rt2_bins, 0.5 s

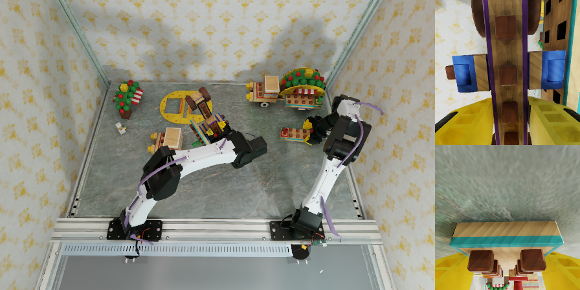R 422 -413 19, 6 50 -86, -99 12 1, 63. L 328 4 210, 86 44 -26, -49 83 -25, 31. Camera -165 3 954, 49 -1 -87, 0 -100 1

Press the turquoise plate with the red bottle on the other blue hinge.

0 128 128 134 128 128 130 196 119 129 127 135 131 120 255
